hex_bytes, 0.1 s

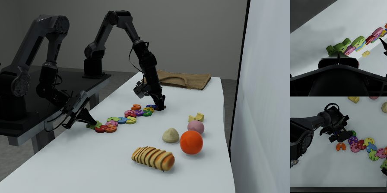R -207 435 899, 79 61 1, 42 -56 71, 0. L 65 440 1091, 25 97 6, 23 0 -97, 57. Camera 459, 0 34 94, 100 0 0

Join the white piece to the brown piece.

800800800800800800FFF8137AC7C68397E373B6F2
